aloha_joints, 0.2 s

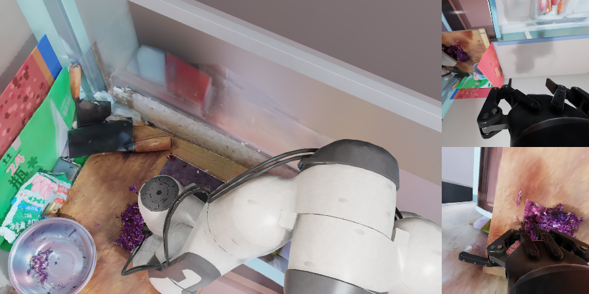R joints 31 17 -22 -147 17 161 64, 441 -205 13, 0 -1 -100, 95 31 -1, 28. L joints 3 -64 7 -161 4 127 6, 350 306 399, 50 2 -87, 2 100 3, 88. Camera 204 31 1250, 19 -37 -91, -89 -46 0
[0.048, -1.116, 0.121, -2.811, 0.069, 2.223, 0.107, 1.00, 0.540, 0.290, -0.377, -2.565, 0.295, 2.807, 1.126, 0.31]

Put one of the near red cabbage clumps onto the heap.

[0.048, -1.116, 0.121, -2.811, 0.069, 2.223, 0.107, 1.00, 0.547, 0.280, -0.384, -2.573, 0.287, 2.804, 1.132, 0.31]
